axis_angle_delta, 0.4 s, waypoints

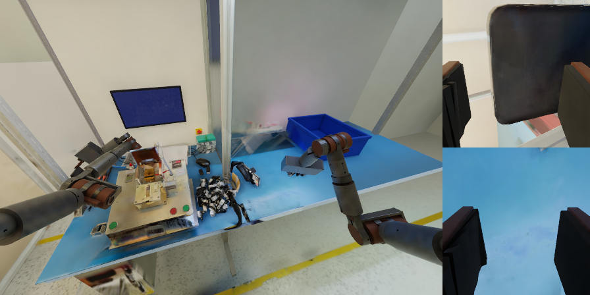R 689 -343 154, 49 -11 -87, -22 -98 0, 32. L 719 729 169, -23 83 -51, 13 -49 -86, 40. Base. Head 0 34. Camera 143 2 684, 82 1 -57, 1 -100 -2

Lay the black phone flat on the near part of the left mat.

right gripper: 3.2
left position: -0.6 1.1 -1.1; rotation: 0.50 0.72 -0.48 0.6; gripper: 4.0
base: 0.0 0.0 0.0
head: 0.0 -0.1
